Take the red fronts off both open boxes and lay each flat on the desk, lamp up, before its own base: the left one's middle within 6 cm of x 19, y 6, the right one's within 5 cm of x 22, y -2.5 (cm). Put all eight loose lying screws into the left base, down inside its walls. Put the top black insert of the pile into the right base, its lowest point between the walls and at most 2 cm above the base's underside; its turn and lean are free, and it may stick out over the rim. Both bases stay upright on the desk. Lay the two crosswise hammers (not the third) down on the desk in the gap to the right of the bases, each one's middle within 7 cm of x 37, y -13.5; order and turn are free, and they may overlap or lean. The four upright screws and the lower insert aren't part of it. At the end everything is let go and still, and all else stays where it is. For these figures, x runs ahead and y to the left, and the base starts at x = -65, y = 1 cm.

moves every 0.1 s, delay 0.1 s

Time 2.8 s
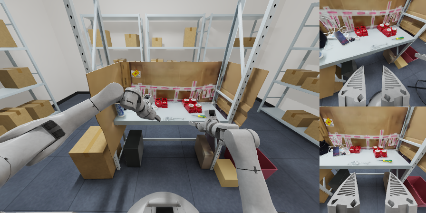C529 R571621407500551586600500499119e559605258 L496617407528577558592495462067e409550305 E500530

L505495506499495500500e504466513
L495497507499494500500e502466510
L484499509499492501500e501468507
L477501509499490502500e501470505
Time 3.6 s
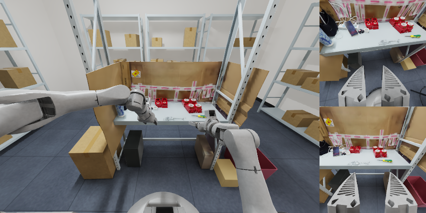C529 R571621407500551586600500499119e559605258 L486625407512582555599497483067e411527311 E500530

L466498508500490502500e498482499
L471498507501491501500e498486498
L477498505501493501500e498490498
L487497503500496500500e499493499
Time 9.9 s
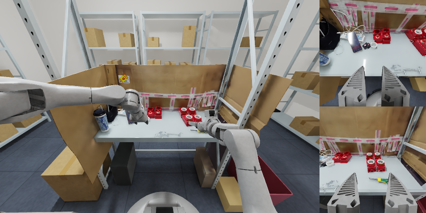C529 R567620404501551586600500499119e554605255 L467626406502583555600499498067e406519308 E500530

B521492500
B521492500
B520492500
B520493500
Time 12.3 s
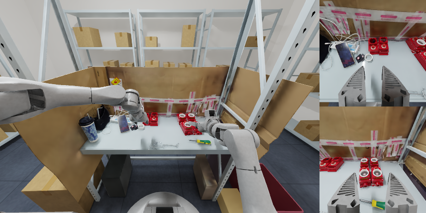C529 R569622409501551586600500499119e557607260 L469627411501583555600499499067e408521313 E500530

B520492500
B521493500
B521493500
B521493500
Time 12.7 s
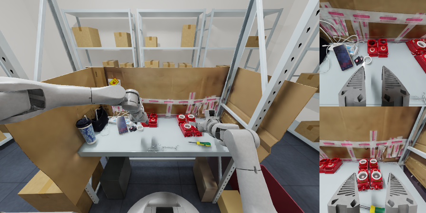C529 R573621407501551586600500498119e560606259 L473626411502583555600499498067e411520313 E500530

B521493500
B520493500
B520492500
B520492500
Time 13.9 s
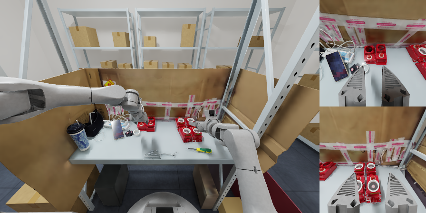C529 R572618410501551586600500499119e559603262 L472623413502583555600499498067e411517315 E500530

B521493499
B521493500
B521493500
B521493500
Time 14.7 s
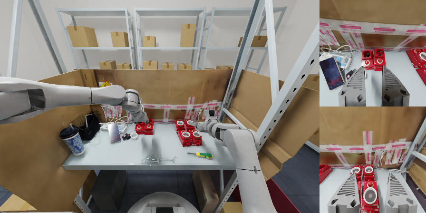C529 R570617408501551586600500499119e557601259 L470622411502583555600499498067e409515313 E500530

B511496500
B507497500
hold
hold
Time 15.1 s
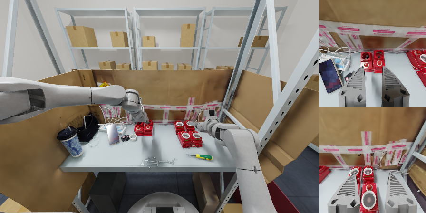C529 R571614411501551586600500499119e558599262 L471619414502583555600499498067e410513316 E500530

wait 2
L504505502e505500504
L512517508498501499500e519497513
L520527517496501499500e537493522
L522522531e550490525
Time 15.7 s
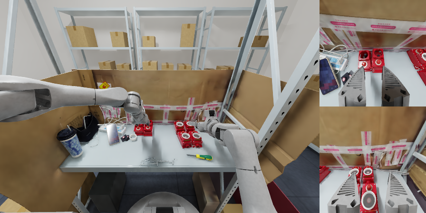C529 R571614410501551586600500499119e558599262 L473626415503585553600498498067e415513319 E500530

L519510541502502500500e553488521
L514497544505502501500e547488515
L509489534506501501500e532491508
L506491516503501501500e515495503
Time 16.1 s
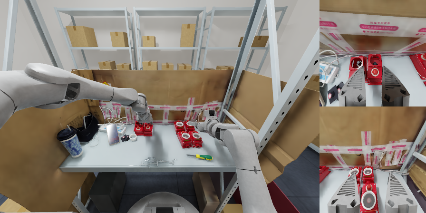C529 R571614410501551586600500499119e558599262 L478631429503584554600499497067e432509326 E500530

L503496505
hold
hold
hold
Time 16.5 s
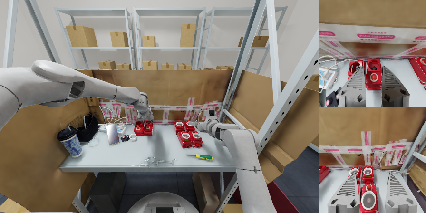C529 R571614410501551586600500499119e558599262 L479629432503583556600499496067e435509327 E500530

hold
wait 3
L501512503
L502524507500499500500
L501521504
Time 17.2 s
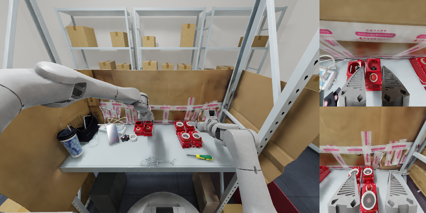C529 R571614410501551586600500499119e558599262 L480632432503583555600499496067e437510327 E500530

L500512501
L499504502501499500478
L498501502501499500478
L498501501501500500488
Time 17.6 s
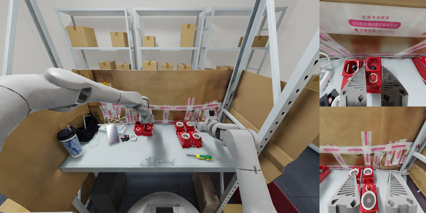C529 R571614410501551586600500499119e558599262 L480636433503583555600499497058e439513328 E500530

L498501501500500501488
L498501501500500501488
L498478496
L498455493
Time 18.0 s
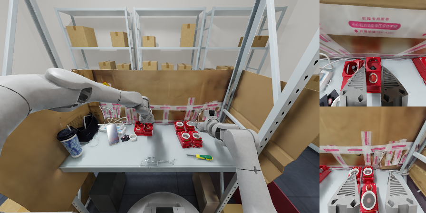C529 R571614410501551586600500499119e558599262 L480635432502583555600499497057e438512328 E500530

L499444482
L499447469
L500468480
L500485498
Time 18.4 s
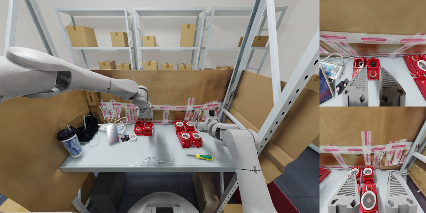C529 R571614410501551586600500499119e558599262 L480618423502584555600500497042e429501324 E500530

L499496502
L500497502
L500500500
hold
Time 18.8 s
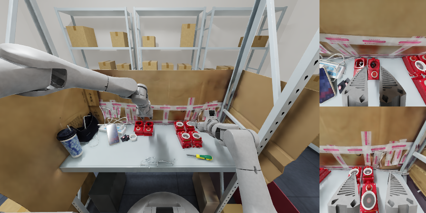C529 R571614410501551586600500499119e558599262 L480616423502583555600500497043e427499323 E500530

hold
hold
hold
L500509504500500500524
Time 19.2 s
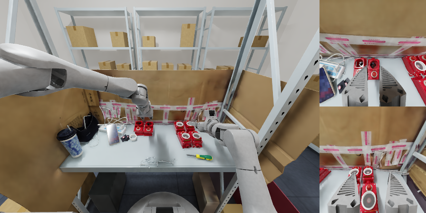C529 R571614410501551586600500499119e558599262 L480616422502583555600499497043e427499323 E500530

L501517506500500500524
L502519505500500500512
L502516504
L501513504
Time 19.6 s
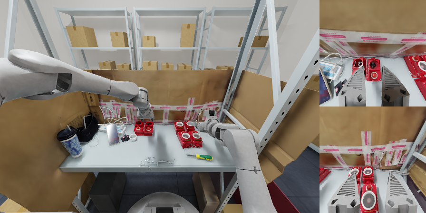C529 R571614410501551586600500499119e558599262 L480621424502583556600500497066e430502324 E500530

L501511503e510501503
L501509503e510500503
L504502505
L502502504
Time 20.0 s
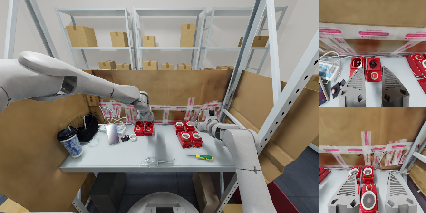C529 R571614410501551586600500499119e558599262 L480626425502583555600500497067e432504325 E500530

L501505502
L501506502
L501506502
L500504502
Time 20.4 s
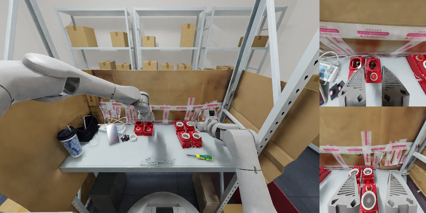C529 R571614410501551586600500499119e558599262 L481627426502583555600500497067e433505326 E500530

L500502501
hold
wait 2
L501515505
L502529509
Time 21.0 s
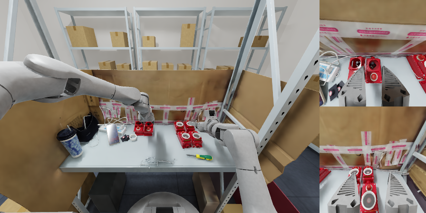C529 R571614410501551586600500499119e558599262 L481629427502583556600500497067e434506326 E500530

L501524504500501500500
L501512500
L500505501
L500503501500500500478
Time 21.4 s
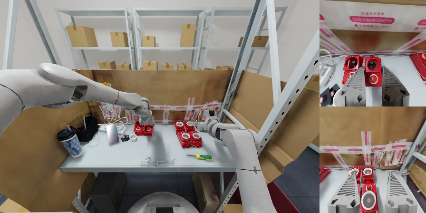C529 R571614410501551586600500499119e558599262 L481636428503583556600499496067e437511327 E500530

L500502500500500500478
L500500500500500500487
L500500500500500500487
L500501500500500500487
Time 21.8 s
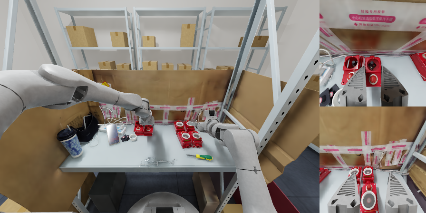C529 R571614410501551586600500499119e558599262 L481636428502583556600499496059e436510327 E500530

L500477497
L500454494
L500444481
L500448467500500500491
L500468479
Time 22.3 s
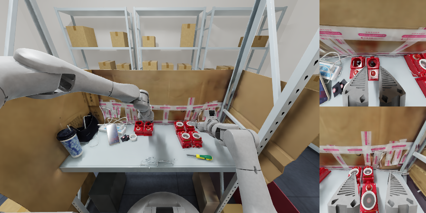C529 R571614410501551586600500499119e558599262 L481622421502583555600500496042e431501324 E500530

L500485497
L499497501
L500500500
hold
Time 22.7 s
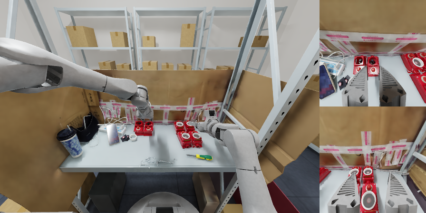C529 R571614410501551586600500499119e558599262 L481616418502583556600500496044e427497322 E500530

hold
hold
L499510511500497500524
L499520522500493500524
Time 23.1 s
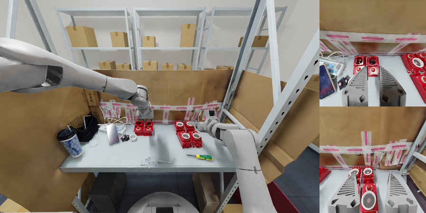C529 R571614410501551586600500499119e558599262 L480617419502583556600500497049e428498322 E500530

L501518519500494500512
L502521514
L501523514e520512507
L501523513e520511506
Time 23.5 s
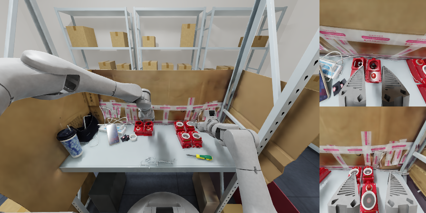C529 R571614410501551586600500499119e558599262 L480624427498583556600500504067e435503326 E500530

L502512509
L501512503
L500514501
L500513501
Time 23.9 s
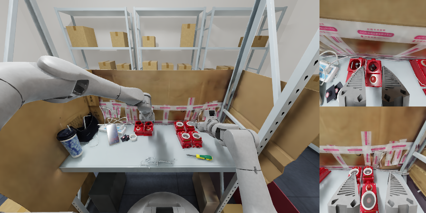C529 R571614410501551586600500499119e558599262 L480630429498583556600499504067e439507327 E500530

L500511502
L499509502
L499507502
L500506502
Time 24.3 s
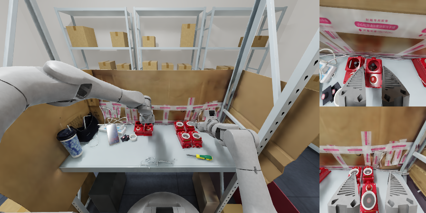C529 R571614410501551586600500499119e558599262 L480634430498583556600500504067e441510328 E500530

L500506502
L500504501
L499504501
L499505502
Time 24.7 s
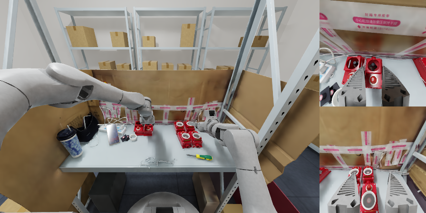C529 R571614410501551586600500499119e558599262 L480636430498583556600499504067e441511328 E500530

L499503501
L500501501
hold
hold
L500501501500500500473
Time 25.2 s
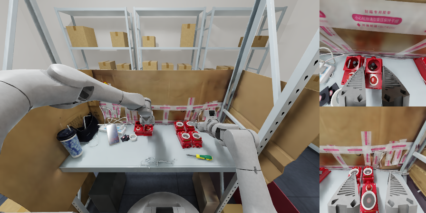C529 R571614410501551586600500499119e558599262 L480637430498583556600499504067e442511328 E500530

L500501501500500500473
L500501500500500500480
L500500500500500500480
L500500500500500500480
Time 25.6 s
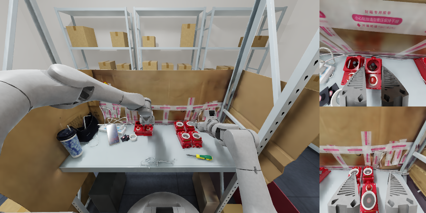C529 R571614410501551586600500499119e558599262 L480637430498583556600500504061e442511328 E500530

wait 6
L500499500
L500496500
L500494500
L499492500
L499495500
L499497500
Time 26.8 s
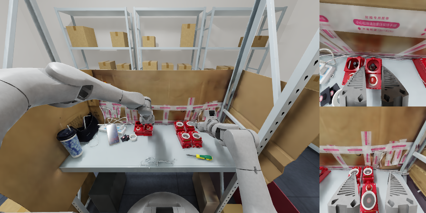C529 R571614410501551586600500499119e558599262 L480635431499583556600499504061e441510328 E500530

L500499499
hold
hold
hold
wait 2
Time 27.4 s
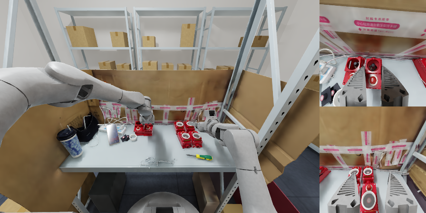C529 R571614410501551586600500499119e558599262 L480635430498583556600500504061e441510328 E500530

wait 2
L500486500
L500471500
L501465494
L500468486
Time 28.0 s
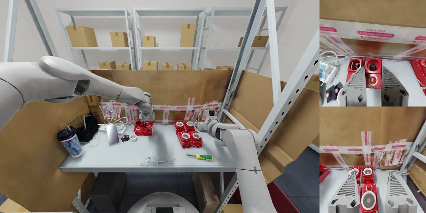C529 R571614410501551586600500499119e558599262 L480628429498583555600500504061e439505327 E500530

L501470479
L501470475
L501482486e492481492
L500492498e501490497
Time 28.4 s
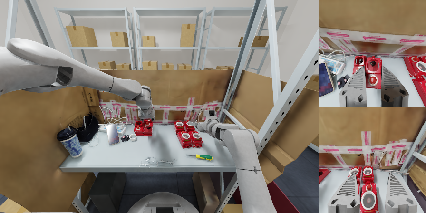C529 R571614410501551586600500499119e558599262 L480618420498584555600500504061e432497324 E500530

L501497503
L502499501
hold
L503507496e502500501
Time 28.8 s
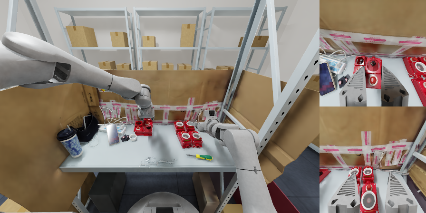C529 R571614410501551586600500499119e558599262 L480616420498583555600500504061e433495323 E500530

L507522483500502500490e506502502
L510537467500504500490e510502503
L508544456500505499490e513502504
L502541452501504499490e513502503
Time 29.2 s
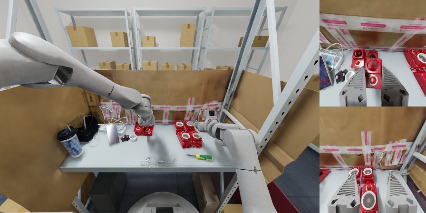C529 R571614410501551586600500499119e558599262 L482628410500583555600500501061e435496324 E500530

L496531458501503499490e512502503
L498517473e508500502
L501504490e504500501
L501500498
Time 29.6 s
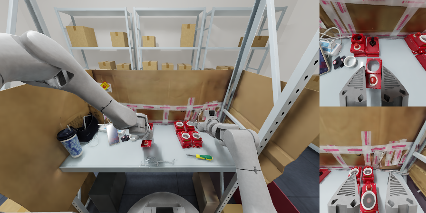C529 R571614410501551586600500499119e558599262 L480639396502583556600499497061e439496325 E500530

hold
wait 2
L501508501
L501516501
L500515500
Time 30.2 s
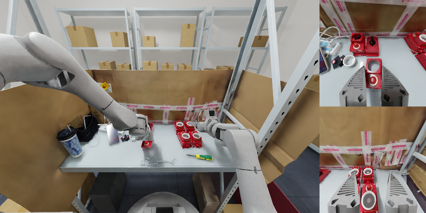C529 R571614410501551586600500499119e558599262 L480641396502583556600499497061e440497325 E500530

L499509500
L500505501
L499505500
L499504499500500501514
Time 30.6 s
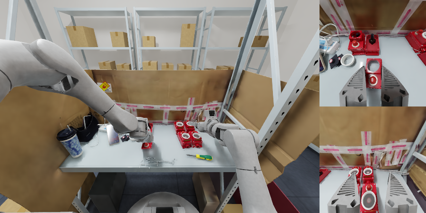C529 R571614410501551586600500499119e558599262 L480644396502583556600499497060e440500326 E500530

L499503499499500501508
L499502499499500500506
hold
hold
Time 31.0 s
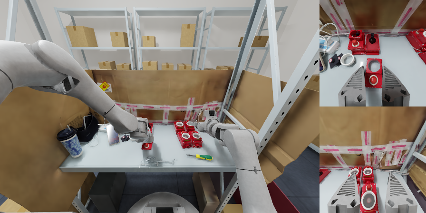C529 R571614410501551586600500499119e558599262 L480644396502583556600499498068e441500326 E500530

hold
L500487500
L500472500
L501461514
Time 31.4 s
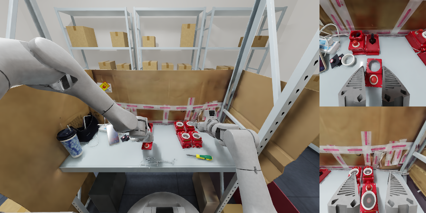C529 R571614410501551586600500499119e558599262 L480641396502583555600499497068e440498325 E500530

L500457527
L499472521
L499489508
hold
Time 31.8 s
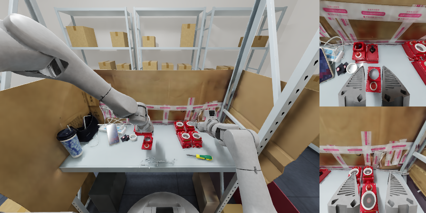C529 R571614410501551586600500499119e558599262 L480629402502583556600499497068e438490322 E500530

hold
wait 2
L498500507e500502501
L491500525501499500500e498507503
L479500546e496514504
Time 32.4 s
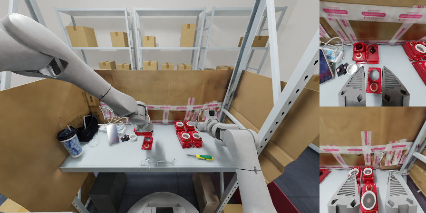C529 R571614410501551586600500499119e558599262 L479629405502583556600499497068e438490323 E500530

L466501555501497500500e494518505
L455501552500495501500e493519505
L456502541499495501500e494517504
L468503524499497500500e496512503
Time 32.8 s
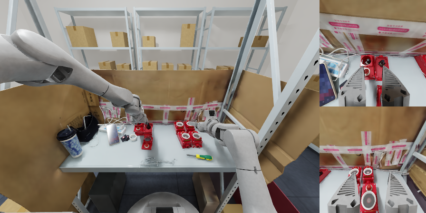C529 R571614410501551586600500499119e558599262 L466628425500583556600499502068e436496324 E500530

L485503509e498506501
L495502502
L497502500
L498501500
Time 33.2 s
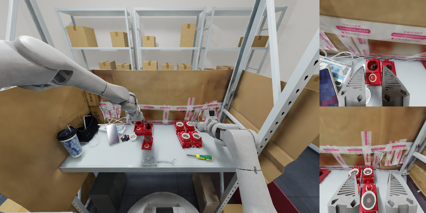C529 R571614410501551586600500499119e558599262 L461629429499583556600499504068e435498325 E500530

L498501500
L498501500
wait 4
L500507502
L500512504500499500500
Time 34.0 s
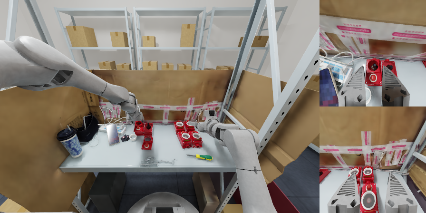C529 R571614410501551586600500499119e558599262 L460629430499583556600499504068e435498325 E500530

L501513503
L502509503
L503506504
L503504504
